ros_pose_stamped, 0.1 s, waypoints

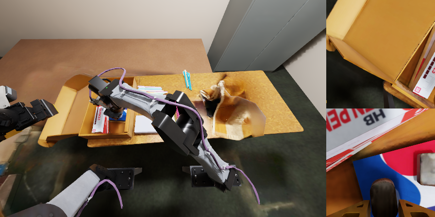R 295 235 59, 10 37 -92, 94 -33 -3, 20. L 190 417 231, 34 23 -91, 57 -82 0, 93. Camera 53 2 565, 46 -2 -89, -3 -100 1
right_pose: {position: {x: 0.2949, y: 0.2355, z: 0.0586}, orientation: {x: -0.802, y: -0.564, z: -0.150, w: 0.125}}
right_gripper: {position: 0.0203}
left_pose: {position: {x: 0.1900, y: 0.4170, z: 0.2312}, orientation: {x: -0.933, y: -0.293, z: -0.200, w: 0.061}}
left_gripper: {position: 0.0930}

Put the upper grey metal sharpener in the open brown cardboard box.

right_pose: {position: {x: 0.3029, y: 0.2489, z: 0.0461}, orientation: {x: -0.799, y: -0.560, z: -0.179, w: 0.129}}
right_gripper: {position: 0.0150}
left_pose: {position: {x: 0.1899, y: 0.4167, z: 0.2311}, orientation: {x: -0.933, y: -0.295, z: -0.198, w: 0.061}}
